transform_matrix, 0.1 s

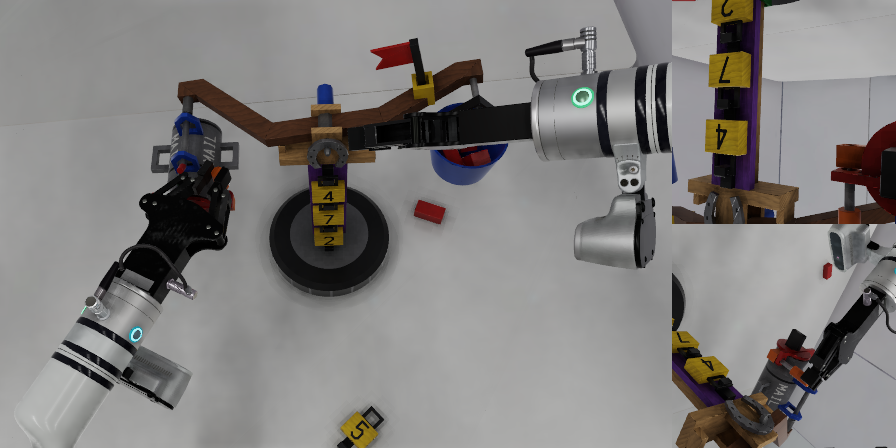R 397 -95 360, 33 81 -48, -41 58 70, 27. L 443 55 250, 84 -54 0, 54 84 -2, 12. Camera 93 -28 799, 46 -5 -89, -11 -99 0
right matrix: -0.853 -0.406 0.327 0.397 0.033 0.583 0.812 -0.095 -0.520 0.704 -0.484 0.360; gripper: 0.027
left matrix: -0.007 0.535 0.845 0.443 -0.017 0.845 -0.535 0.055 -1.000 -0.018 0.003 0.250; gripper: 0.012

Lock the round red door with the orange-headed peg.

right matrix: -0.853 -0.407 0.327 0.397 0.034 0.583 0.812 -0.095 -0.521 0.704 -0.483 0.360; gripper: 0.026
left matrix: -0.008 0.531 0.847 0.442 -0.024 0.847 -0.531 0.055 -1.000 -0.025 0.006 0.241; gripper: 0.000
